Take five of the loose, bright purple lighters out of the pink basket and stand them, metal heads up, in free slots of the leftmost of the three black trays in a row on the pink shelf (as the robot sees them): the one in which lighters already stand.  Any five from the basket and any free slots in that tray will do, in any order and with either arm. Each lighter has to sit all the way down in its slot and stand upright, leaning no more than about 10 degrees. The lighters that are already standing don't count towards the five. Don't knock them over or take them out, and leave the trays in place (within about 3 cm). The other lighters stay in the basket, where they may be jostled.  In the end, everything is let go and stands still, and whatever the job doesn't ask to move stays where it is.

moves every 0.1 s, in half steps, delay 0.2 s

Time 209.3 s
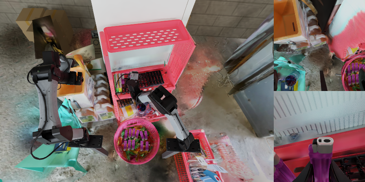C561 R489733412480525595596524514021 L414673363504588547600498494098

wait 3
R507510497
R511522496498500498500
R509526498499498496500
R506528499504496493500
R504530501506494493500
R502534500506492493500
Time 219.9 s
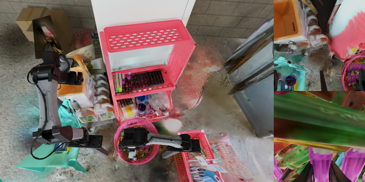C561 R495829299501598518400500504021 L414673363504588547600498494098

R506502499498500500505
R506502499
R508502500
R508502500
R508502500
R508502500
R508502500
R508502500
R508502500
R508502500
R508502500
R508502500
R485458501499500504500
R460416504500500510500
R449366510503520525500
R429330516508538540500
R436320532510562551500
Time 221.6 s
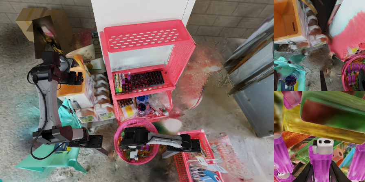C561 R499825300503598517400502504021 L414673363504588547600498494098

R452330547511580557500
R470350565511592557500
R478362575509598557500
R475370581508598559500
R475372581508598563500
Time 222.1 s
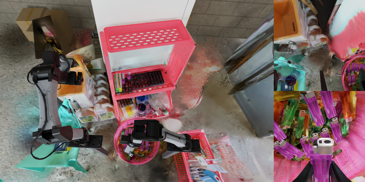C561 R493795306483596523412474540021 L414673363504588547600498494098

R476374579507598565500
R480376576505598566500
R482378576504596570500
R484376576506596573500
R499384573504594570500
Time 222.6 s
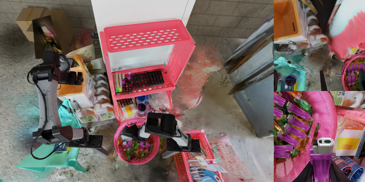C561 R491775319469587540461451578021 L414673363504588547600498494098

R512390570504594570500
R497376577504592578500
R475356583506590589500
R473348584507588593500
R479346583507586593500
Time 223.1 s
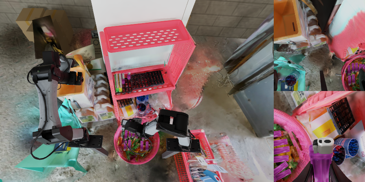C561 R492758332466574558526448581021 L414673363504588547600498494098

R482344586509584596500
R486342589511582598500
R490364600511580594500
R492384609512578590500
R492394631514574593500
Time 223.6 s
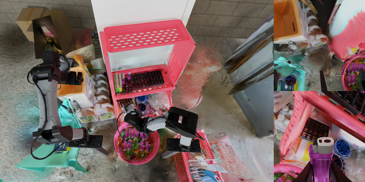C561 R491738346468556577580473553021 L414673363504588547600498494098

R490406647516572591500
R489430661513552568500
R482444666511532547500
R481460663507516526500
R472472656503504515500
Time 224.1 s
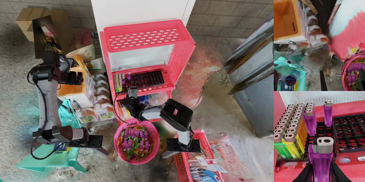C561 R490725375481537591598515514021 L414673363504588547600498494098

R468482624504498509500
R468488596507496507500
R472496558507494506500
R478496538507496506500
R488494518505498505500
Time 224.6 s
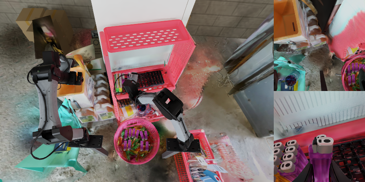C561 R489728403485536592597522508021 L414673363504588547600498494098

R496494507504502503500
R495484505505502503500
R495480503505502503500
R495482503505502503500
R495482503
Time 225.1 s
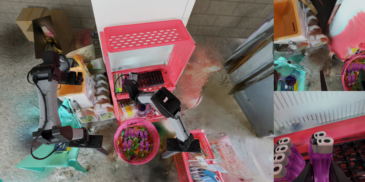C561 R488732405483536592597522509021 L414673363504588547600498494098

R495484503
R497484504
R497484504
R497484504
R497484504
R497484504
R498486502
R498486502
R498488502
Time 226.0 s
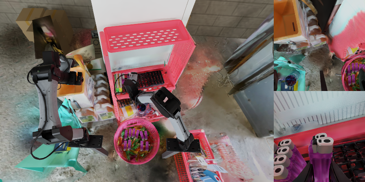C561 R488731405483536592597522509021 L414673363504588547600498494098

R498488502
R498488502
R498488502
R498488502
R498488502
R498488502
R498490502
R498490502
R498490502
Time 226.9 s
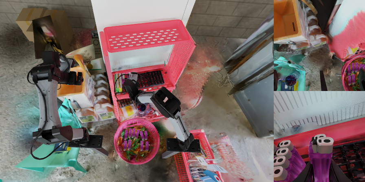C561 R488731405484535592597522508021 L414673363504588547600498494098

R496492501
R496490501
R496492501
R495490503
R497492504
R495492503
R498508502502498500500
R500526502502496498500
R500538500499496496500
R501550496493496493500
R507540495495496495500
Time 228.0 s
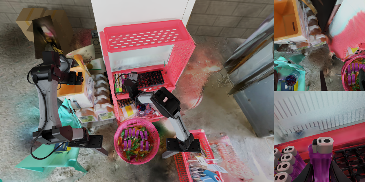C561 R488729406483531593597524509021 L414673363504588547600498494098

R509528498
R515530495496496497500
R522536494495498495500
R524540493495498495500
R524536495495496495500
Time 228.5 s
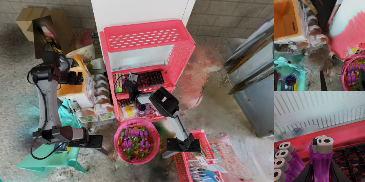C561 R488732407483530594597524510021 L414673363504588547600498494098

R512528492493496494500
R502522492493496494500
R497512493495498497500
R499506496
R500504498
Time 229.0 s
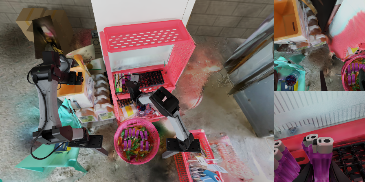C561 R490733407484530594597523509021 L414673363504588547600498494098

hold
hold
hold
R499502496
R499502496
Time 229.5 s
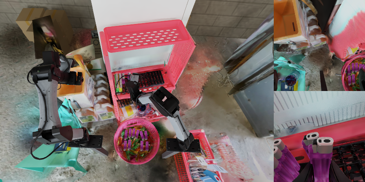C561 R490733407484531594597523509021 L414673363504588547600498494098

R499502496
hold
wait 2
R503512496
R507524497496496499500
R506526499498496498500
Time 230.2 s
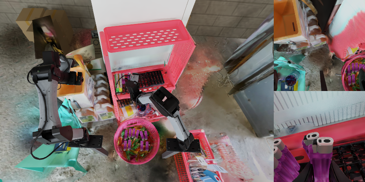C561 R490733407484531594597522509021 L414673363504588547600498494098

R504526503501494496500
R505530503503494495500
R505534505504494493500
R505540503502494490500
R506544501500494488500
R491536496501498486500
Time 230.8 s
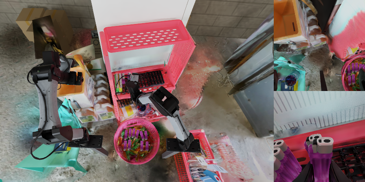C561 R489733407482528594597522512021 L414673363504588547600498494098

R477530491504502482500
R480534486506502479500
R488542481509502477500
R500524490506502483500
R510502500502502488500
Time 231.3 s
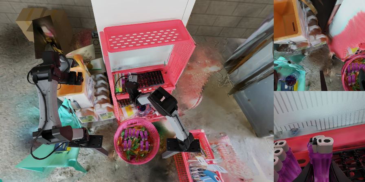C561 R488733408485525596598517511021 L414673363504588547600498494098

R508514502500502492500
R506526501500500492500
R504526499500500492500
R504526499498500491500
R502526498497500493500
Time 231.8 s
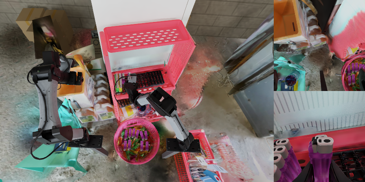C561 R488733407486523596598514511021 L414673363504588547600498494098

R504526499499500494500
R504526499499500494500
R502526498499500494500
R502526498497500493500
R502526498497500493500
R504526499499500494500
R502524498499500494500
R502526498499500494500
R502526498499500494500
R504526499499500494500
R497454505504500503500
R487384514510500510500
R471366490502496519500
R453356470500492531500
R464396456493492533500
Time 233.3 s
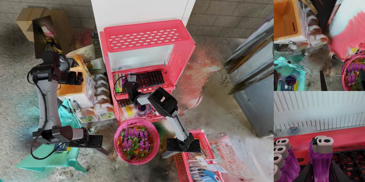C561 R488730407487527595599510511021 L414673363504588547600498494098

R476442448488494530500
R502494480488502518500
R523530509492508511500
R520528514497506505500
R512526511499504504500
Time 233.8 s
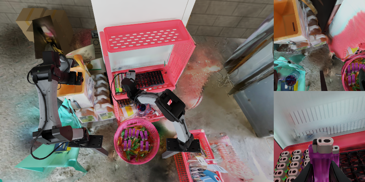C561 R485718401482533593597520512021 L414673363504588547600498494098

R509526506
R505526503
R505528503
R505526503
R505526503
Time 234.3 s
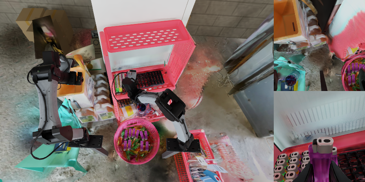C561 R486718402483532593597522511021 L414673363504588547600498494098

R505526503
R505526503
R505526503
R505524503
R505514503
R504504503
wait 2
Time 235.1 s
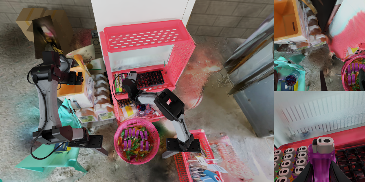C561 R487722402483533593597522510021 L414673363504588547600498494098

hold
R504510521502502502500
R506522538
R508530540502504500500
R499518536
R489494526505498505500
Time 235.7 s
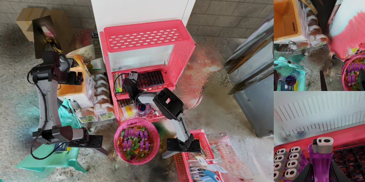C561 R489726404485534593597522508021 L414673363504588547600498494098

R485482522507498506500
R484474507505496503500
R483474492504496501500
R485474493
R487474495
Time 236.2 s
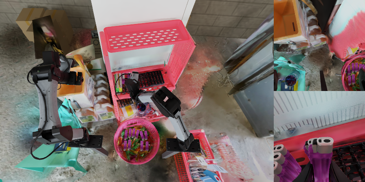C561 R490731407486535593597522507021 L414673363504588547600498494098

R490474498
R490474498
R491474496
R489474496
R490474498
R490474498
R490474498
R490474498
R490474498
R490474498
R490474498
R492474500
R496478501
R498486502
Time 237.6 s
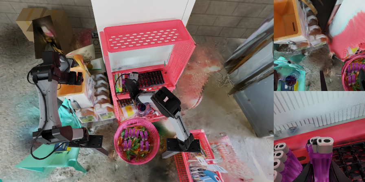C561 R490730406485535593597522508021 L414673363504588547600498494098

R498492502
R498492502
R499492504
R499492504
R499492504
R499492504
R499492504
R499492504
R499492504
R499492504
R500494502
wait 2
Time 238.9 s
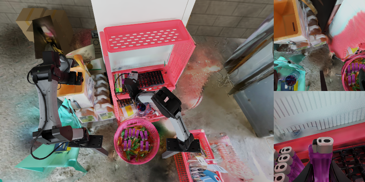C561 R489728406484534593597522508021 L414673363504588547600498494098

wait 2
R509524506498500500500
R516548509496500497500
R513558507
R512572502493500494500
R515584499491500492500
R515592499490500490500
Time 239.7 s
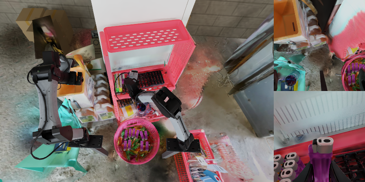C561 R488726407483530594596525510021 L414673363504588547600498494098

R519586498490500490500
R523582497490500490500
R527576497490500490500
R532578494490502490500
R536582493490502488500
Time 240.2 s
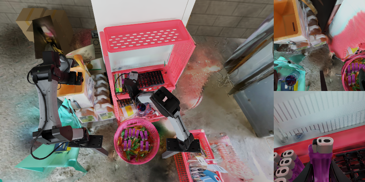C561 R488729408483529594596526510021 L414673363504588547600498494098

R536582493490500488500
R526576491490500488500
R514568491488500487500
R503550484490498490500
R496534481493498493500
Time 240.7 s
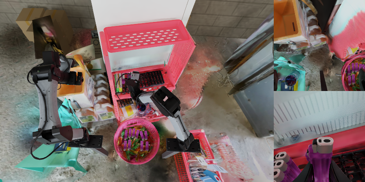C561 R490729408483528595596526510021 L414673363504588547600498494098

R499530485495498495500
R500530488495500495500
R504532489495500495500
R506530491495500495500
R506532491495500495500
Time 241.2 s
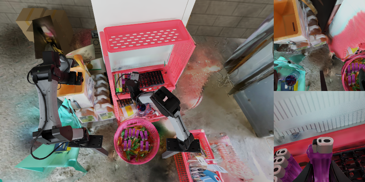C561 R490730408483529594596525510021 L414673363504588547600498494098

R506532491495500495500
R506532491495500495500
R506532491495500495500
R506532491495500495500
R506530491495500495500
R506530491495500495500
R504526493495500495500
R506526493495500495500
R506524493495500495500
R505524495495500495500
R505524495
R503522495
R505522495
